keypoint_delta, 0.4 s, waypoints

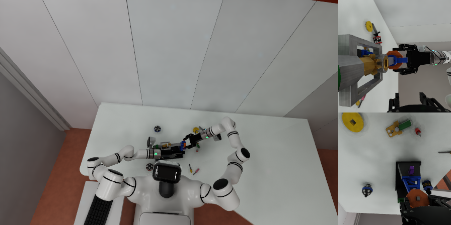R 146 1259 510, -70 70 -8, 13 1 -99, 50. L 108 1228 421, 97 22 8, 22 -98 1, 49. Camera 1423, 2 86 51, 100 -3 0

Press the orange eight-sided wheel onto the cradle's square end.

R497500500505501456494500542 L500500500501495499499504499
